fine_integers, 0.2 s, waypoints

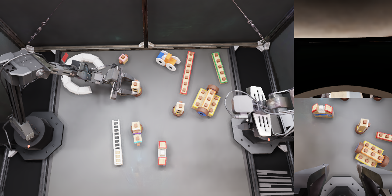R 3 -294 235, 0 43 -90, 100 0 0, 51. L 197 46 37, -18 -95 -25, 98 -19 2, 42. Camera -146 0 925, 31 0 -95, -3 -100 -1
254,-29351,23490,-19790,-19733,-4497,5050,19654,4591,3719,15611,12640,-11877,4193

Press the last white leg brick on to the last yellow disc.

241,-29391,23454,-19727,-19743,-4530,5144,19494,4773,3037,15838,12674,-11768,0
